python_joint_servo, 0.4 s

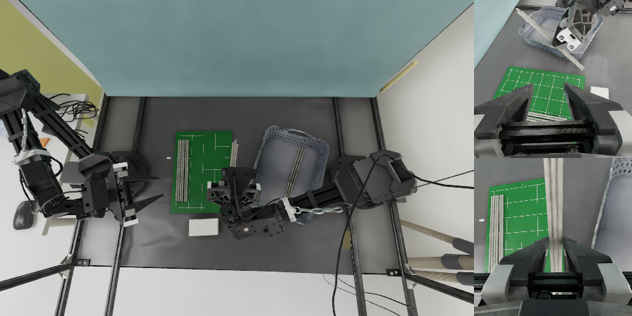R joints 23 31 -16 -44 89 119, -24 15 170, 70 10 -71, 0 -99 -13, 18. L joints -60 -37 47 64 78 -86, -74 210 270, 31 -83 -47, -95 -28 -12, 39. Camera -141 -5 809, 27 1 -96, 2 -100 0
right.servo_j([0.404, 0.548, -0.279, -0.772, 1.559, 2.079])
right.gripper.move(0.018)
left.servo_j([-1.048, -0.654, 0.812, 1.118, 1.353, -1.498])
left.gripper.move(0.039)

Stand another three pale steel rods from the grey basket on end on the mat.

right.servo_j([0.449, 0.798, -0.580, -1.031, 1.656, 1.988])
right.gripper.move(0.012)
left.gripper.move(0.040)
